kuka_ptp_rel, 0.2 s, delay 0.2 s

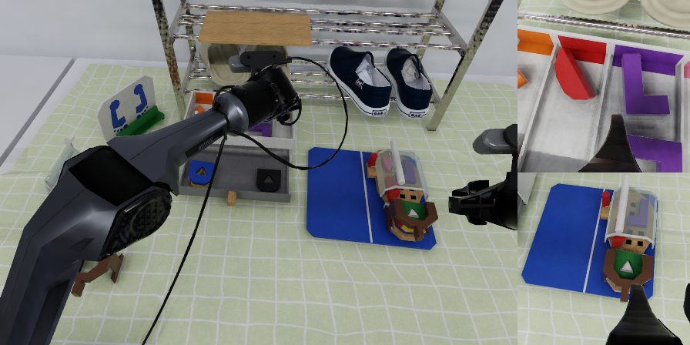R joints 4 54 -42 1 39 -1, 270 -278 204, 65 6 -76, 9 -100 0, 31. L joints -39 134 -121 38 55 -62, 529 33 124, 67 11 -73, 16 -99 0, 55. Camera -20 18 579, 64 1 -77, 5 -100 2

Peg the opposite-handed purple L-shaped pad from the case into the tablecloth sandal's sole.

R: GRIP(31.5)
L: PTP_REL {A1 1.17, A2 4.01, A3 -4.17, A4 -0.30, A5 -0.68, A6 1.04}
L: GRIP(56.0)
